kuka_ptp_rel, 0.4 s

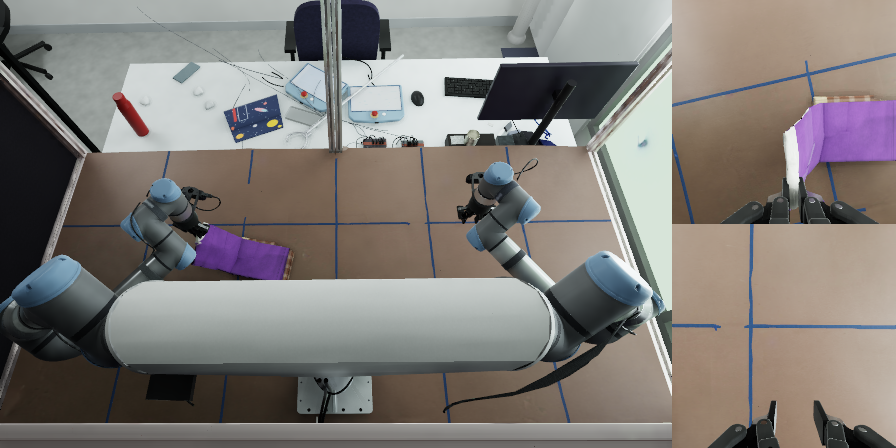R joints 65 -82 113 -99 129 34, 495 -503 220, 0 0 -100, -1 -100 0, 43. L joints -62 -94 -121 -83 -129 -26, 446 490 244, 0 0 -100, -24 -97 0, 12. Camera -163 -26 1544, 44 1 -90, -1 -100 -2

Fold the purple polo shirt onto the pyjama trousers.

R: GRIP(43.4)
L: PTP_REL {A1 0.60, A2 -1.12, A3 -0.05, A4 0.74, A5 0.29, A6 -0.68}
L: GRIP(0.0)
